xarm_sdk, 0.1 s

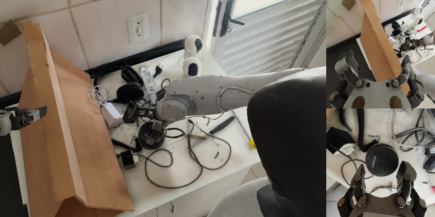R 476 118 54, 19 28 -94, 82 -57 -1, 89. L 455 441 415, 73 -31 -61, -40 -92 -1, 121. Camera -1 261 956, 52 -20 -83, -36 -93 0
right.set_servo_cartesian([476.2, 117.9, 54.4, -179.7, -19.9, 54.8])
right.set_gripper_position(628)
left.set_servo_cartesian([454.8, 441.2, 415.2, -179.0, -52.1, -24.4])
left.set_gripper_position(850)

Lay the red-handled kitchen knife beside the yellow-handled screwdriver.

right.set_servo_cartesian([478.1, 116.5, 57.6, -179.9, -20.0, 54.8])
right.set_gripper_position(631)
